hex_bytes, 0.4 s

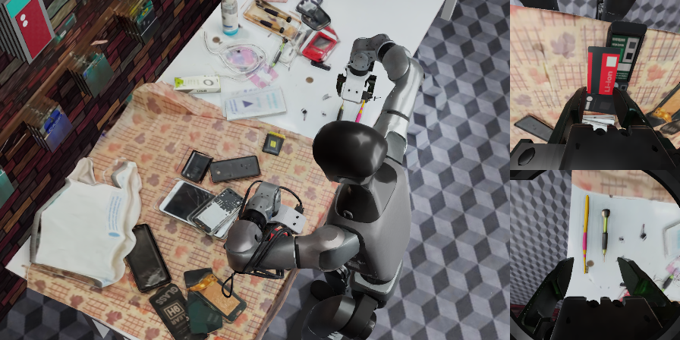R 265 1584 1163, -3 100 -8, -95 0 30, 65. L 35 1639 785, 3 100 -8, -39 -6 -92, 38. Camera 1684, 0 86 51, 100 0 0

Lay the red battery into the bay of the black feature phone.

8008008008008008003318278CA8177B87B47E5AFB
